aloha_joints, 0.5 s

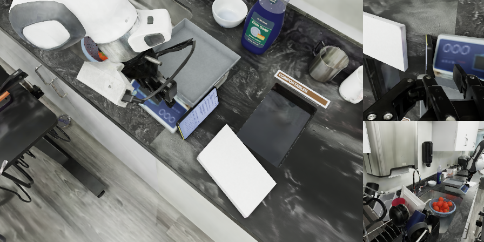R joints -35 23 -19 -130 -3 175 -49, 362 -525 140, 14 -39 -91, 4 92 -39, 32. Camera 135 -717 672, 35 22 -91, 63 -78 6
[-0.611, 0.401, -0.337, -2.269, -0.049, 3.059, -0.860, 0.36]

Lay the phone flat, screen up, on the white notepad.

[-0.634, 0.417, -0.317, -2.245, -0.027, 3.066, -0.889, 0.37]
